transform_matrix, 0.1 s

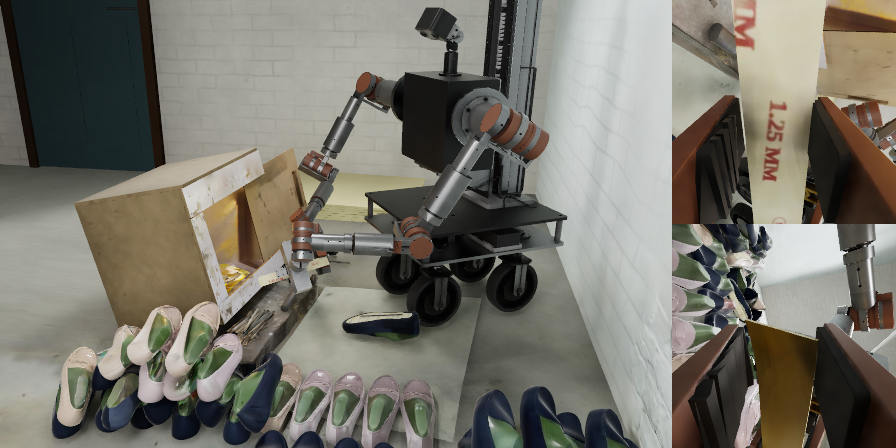R 408 85 280, 17 98 6, 16 -8 98, 26. L 512 102 265, -13 -84 -52, 14 -54 83, 29. Camera 945 1679 1012, -32 -88 -34, -94 34 0
right matrix: -0.972 0.159 0.175 0.408 0.163 -0.084 0.983 0.085 0.171 0.984 0.056 0.280; gripper: 0.026
left matrix: 0.980 0.144 -0.135 0.512 -0.036 -0.539 -0.841 0.102 -0.194 0.830 -0.523 0.265; gripper: 0.029

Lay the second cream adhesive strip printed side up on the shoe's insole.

right matrix: -0.971 0.160 0.175 0.408 0.164 -0.083 0.983 0.085 0.172 0.984 0.054 0.281; gripper: 0.040
left gripper: 0.023
